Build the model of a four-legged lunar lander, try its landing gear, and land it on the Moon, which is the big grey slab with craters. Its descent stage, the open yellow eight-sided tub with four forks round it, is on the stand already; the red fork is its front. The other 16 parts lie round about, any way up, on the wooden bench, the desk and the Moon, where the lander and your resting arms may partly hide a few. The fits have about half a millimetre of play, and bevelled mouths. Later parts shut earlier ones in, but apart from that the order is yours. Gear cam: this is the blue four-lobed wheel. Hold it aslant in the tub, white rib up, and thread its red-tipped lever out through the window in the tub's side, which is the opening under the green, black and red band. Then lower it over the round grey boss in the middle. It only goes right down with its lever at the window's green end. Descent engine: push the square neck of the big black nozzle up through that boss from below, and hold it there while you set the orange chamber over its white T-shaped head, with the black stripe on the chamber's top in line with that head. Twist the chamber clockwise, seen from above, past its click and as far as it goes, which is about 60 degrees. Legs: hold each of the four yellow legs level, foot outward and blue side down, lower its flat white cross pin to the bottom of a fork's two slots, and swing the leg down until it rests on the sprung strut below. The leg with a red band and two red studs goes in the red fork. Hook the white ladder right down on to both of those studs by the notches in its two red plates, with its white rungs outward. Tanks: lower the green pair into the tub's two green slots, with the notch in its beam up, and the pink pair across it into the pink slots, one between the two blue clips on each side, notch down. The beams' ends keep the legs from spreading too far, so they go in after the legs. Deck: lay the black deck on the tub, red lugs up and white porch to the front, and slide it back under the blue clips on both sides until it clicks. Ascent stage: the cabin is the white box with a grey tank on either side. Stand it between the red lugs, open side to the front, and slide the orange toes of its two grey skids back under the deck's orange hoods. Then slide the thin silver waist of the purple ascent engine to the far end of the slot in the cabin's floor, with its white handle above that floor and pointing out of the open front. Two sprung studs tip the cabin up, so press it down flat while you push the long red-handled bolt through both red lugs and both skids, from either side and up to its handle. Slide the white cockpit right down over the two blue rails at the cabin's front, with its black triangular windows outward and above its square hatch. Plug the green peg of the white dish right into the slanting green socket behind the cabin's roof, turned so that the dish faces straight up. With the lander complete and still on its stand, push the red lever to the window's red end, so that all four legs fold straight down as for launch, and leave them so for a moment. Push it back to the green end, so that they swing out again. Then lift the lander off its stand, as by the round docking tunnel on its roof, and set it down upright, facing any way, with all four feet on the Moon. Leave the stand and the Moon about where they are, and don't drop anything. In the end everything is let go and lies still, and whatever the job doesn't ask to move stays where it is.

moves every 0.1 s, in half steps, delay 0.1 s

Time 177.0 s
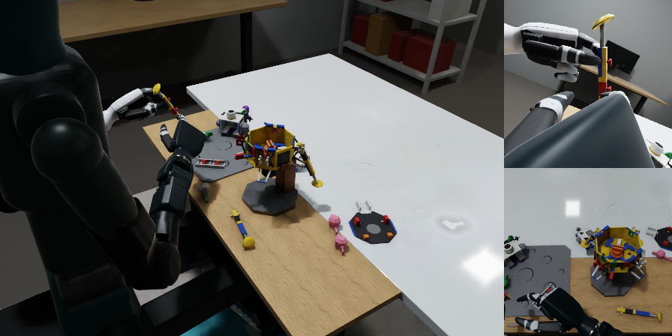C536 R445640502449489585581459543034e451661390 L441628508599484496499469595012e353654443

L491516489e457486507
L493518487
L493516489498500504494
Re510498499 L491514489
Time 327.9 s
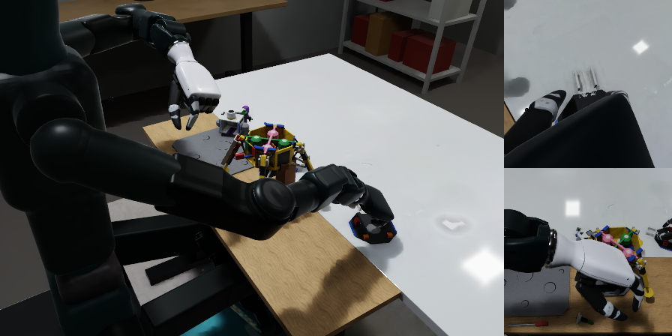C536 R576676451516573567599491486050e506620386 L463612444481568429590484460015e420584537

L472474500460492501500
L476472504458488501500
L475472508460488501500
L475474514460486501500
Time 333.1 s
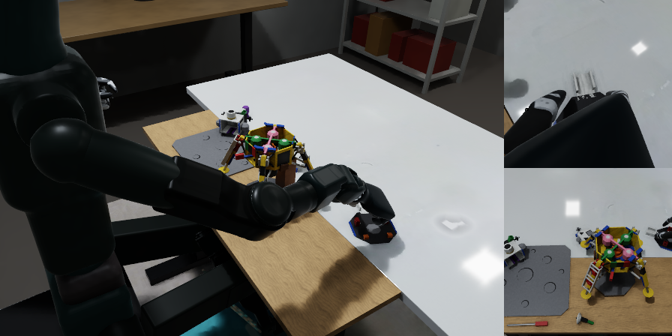C536 R577675451517573567599490486051e505622387 L408620504592487464536493593015e307619466

R499510508
R501510510
R501510512
R503506516
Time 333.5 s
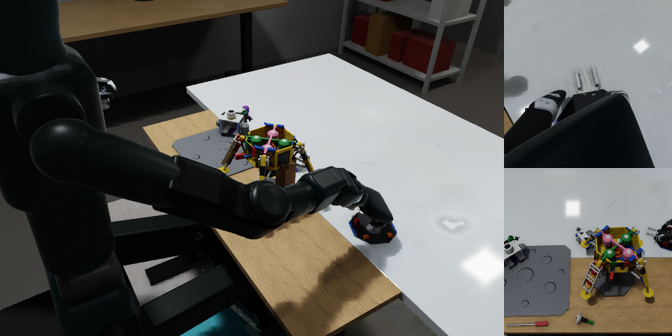C536 R576679452516573566599491486051e504623389 L408620504592487464536493593015e307619466

R503504514
R503502514
R505504514
R505506514
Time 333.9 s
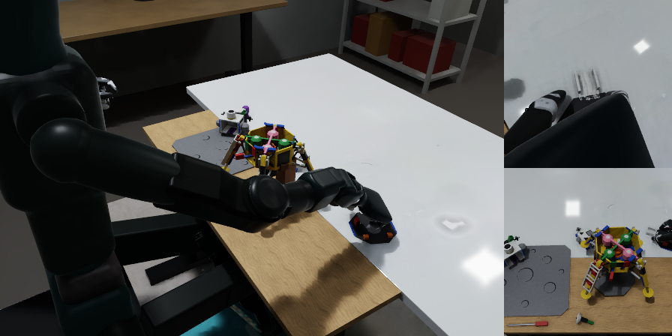C536 R576681453516573566599491486051e504622393 L408620504592487464536493593015e307619466

R505502514
R503498512
R503494508
R504494504
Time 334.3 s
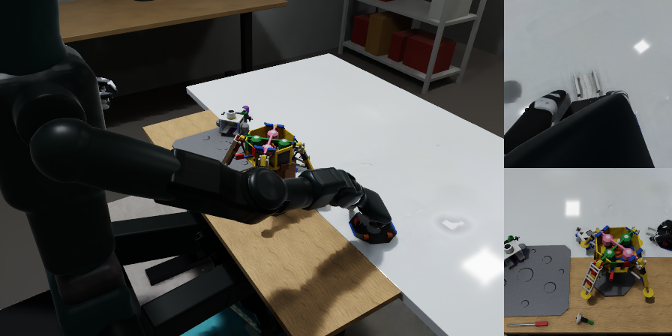C536 R576682455516573566599491486051e503621397 L408620504592487464536493593015e307619466

R504494500
R504496500
R504498498
R502498498
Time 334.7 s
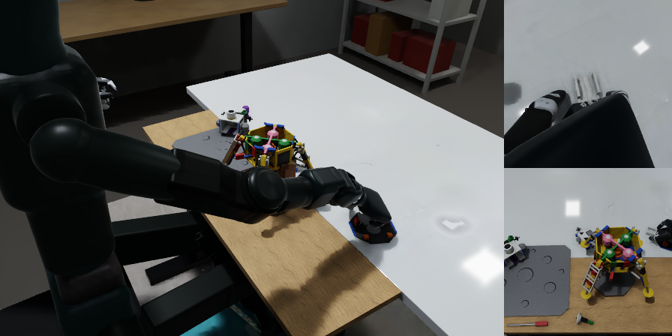C536 R577682455516573567599491486051e503621397 L408620504592487464536493593015e307619466

hold
hold
hold
R500502498498502502460
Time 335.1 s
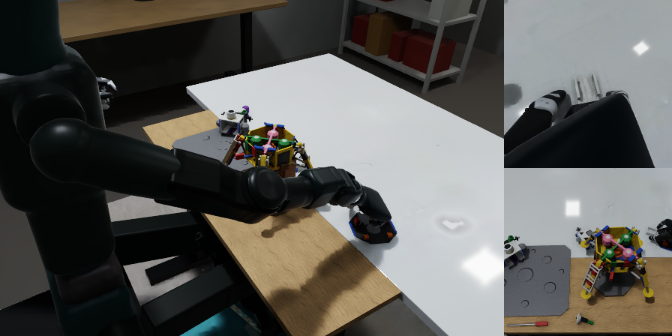C536 R577681456516573567599491487051e503621397 L408620504592487464536493593015e307619466

R500500500500500502460
R500500502500500500471
R500500502500500500489
hold
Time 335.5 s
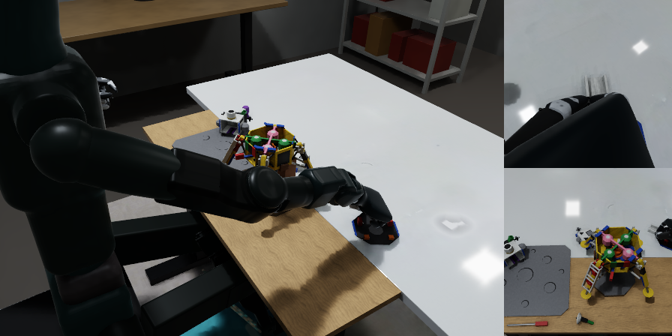C536 R577681455517573566599491486000e503621397 L408620504592487464536493593015e307619466

hold
hold
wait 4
R500500500500500500540
R500500500500500500540
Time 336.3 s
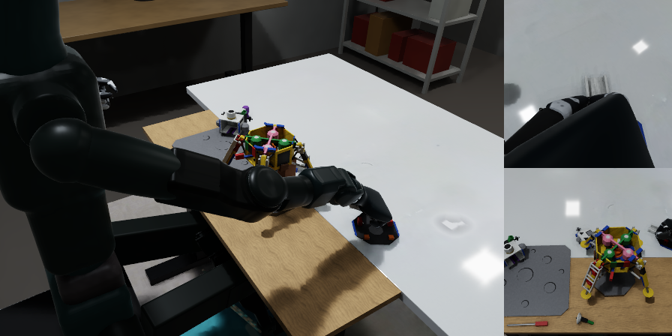C536 R577681455517573566599491486007e503621397 L408620504592487464536493593015e307619466

R500500498500500500540
R500500500500500500524
R500500498500500500512
R500500498500500500505
